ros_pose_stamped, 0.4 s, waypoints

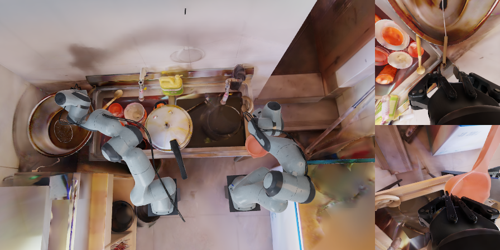R 312 -383 145, -28 7 -96, -94 20 29, 5. L 655 749 207, 42 4 -91, 61 73 32, 44. Camera 2 0 1794, 24 4 -97, -5 -100 -6
right_pose: {position: {x: 0.3119, y: -0.3827, z: 0.1450}, orientation: {x: 0.620, y: -0.771, z: -0.117, w: 0.086}}
right_gripper: {position: 0.0049}
left_pose: {position: {x: 0.6551, y: 0.7495, z: 0.2072}, orientation: {x: 0.357, y: 0.909, z: 0.098, w: 0.192}}
left_gripper: {position: 0.0441}

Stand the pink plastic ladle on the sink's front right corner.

right_pose: {position: {x: 0.3121, y: -0.3835, z: 0.1268}, orientation: {x: 0.618, y: -0.772, z: -0.116, w: 0.090}}
right_gripper: {position: 0.0000}
left_pose: {position: {x: 0.6561, y: 0.7468, z: 0.2016}, orientation: {x: 0.368, y: 0.906, z: 0.087, w: 0.192}}
left_gripper: {position: 0.0448}
